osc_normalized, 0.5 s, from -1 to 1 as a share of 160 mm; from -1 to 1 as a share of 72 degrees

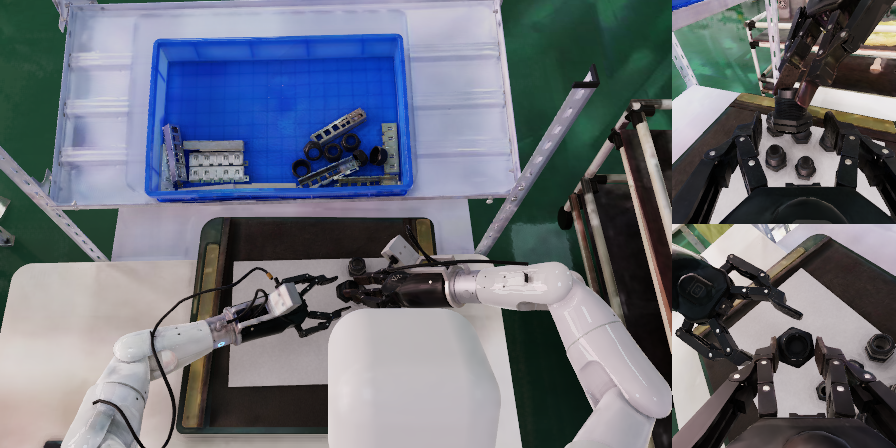R 468 -8 246, 20 76 -62, 79 -49 -36, 34. L 457 18 230, 39 -87 -30, -92 -40 -5, 61. Camera 69 30 1441, 41 0 -91, 0 -100 0

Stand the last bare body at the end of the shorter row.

[-0.208, -0.061, -0.206, -0.127, -0.069, 0.138, 1.00, -0.056, 0.379, 0.014, -0.007, -0.005, 0.109, -0.33]
